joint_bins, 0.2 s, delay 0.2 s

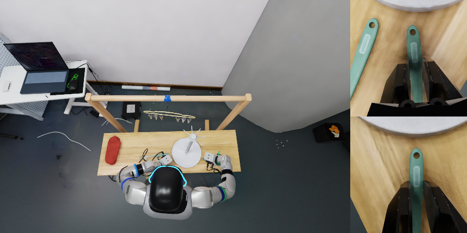R joints -21 -50 25 33 -3 -7 60, 203 -250 14, 11 40 -91, 96 -27 0, 15. L joints -32 42 -61 -17 -57 54 24, 166 43 13, 25 -34 -91, -79 -61 1, 15. Camera 62 -15 1161, 37 1 -93, 5 -100 1

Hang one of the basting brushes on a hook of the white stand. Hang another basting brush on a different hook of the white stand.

145 107 109 99 154 130 143 0 131 149 144 90 111 132 135 0
